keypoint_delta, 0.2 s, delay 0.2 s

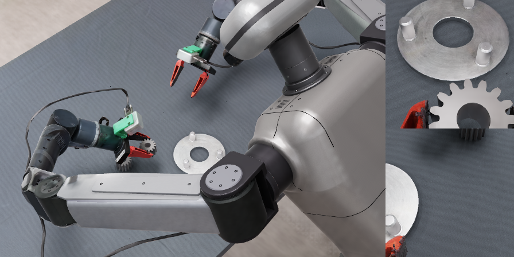R -22 1130 1052, -47 56 -68, -82 0 57, 59. L -116 1158 874, 82 55 16, 20 -1 -98, 42. Camera 1247, 0 78 63, 100 0 0

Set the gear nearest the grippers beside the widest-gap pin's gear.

R500500500503500497496500503 L375531427477505595483504510
